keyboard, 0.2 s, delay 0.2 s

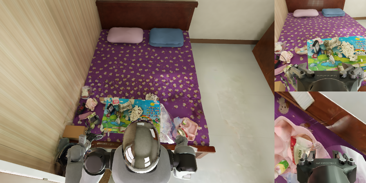R 403 1683 522, 10 92 37, -84 28 -47, 48. L -332 1201 452, 22 60 77, 97 -4 -25, 102. Camera 1712, -2 83 56, 100 2 0

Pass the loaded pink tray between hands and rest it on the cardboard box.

R> d4 r16 s9 i1 q3 l3 x1
